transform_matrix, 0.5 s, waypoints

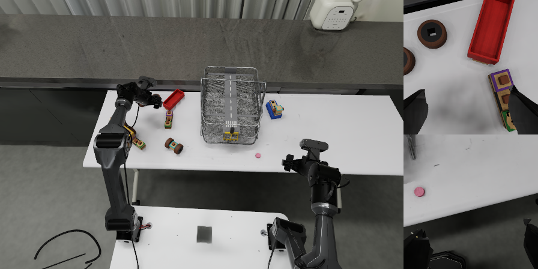R 214 -340 202, 54 -12 -83, -20 -98 1, 87. L 541 271 126, 46 -19 -87, -30 -95 4, 73. Camera -130 -2 938, 52 3 -85, 5 -100 -1
right matrix: 0.820 -0.196 0.538 0.214 -0.158 -0.981 -0.117 -0.340 0.550 0.011 -0.835 0.202; gripper: 0.087
left matrix: 0.835 -0.304 0.458 0.541 -0.244 -0.951 -0.188 0.271 0.493 0.045 -0.869 0.126; gripper: 0.073

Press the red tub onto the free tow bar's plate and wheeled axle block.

right matrix: 0.819 -0.195 0.539 0.214 -0.157 -0.981 -0.116 -0.340 0.551 0.010 -0.834 0.202; gripper: 0.088
left matrix: 0.701 -0.469 0.537 0.583 -0.364 -0.883 -0.296 0.241 0.613 0.012 -0.790 0.109; gripper: 0.074
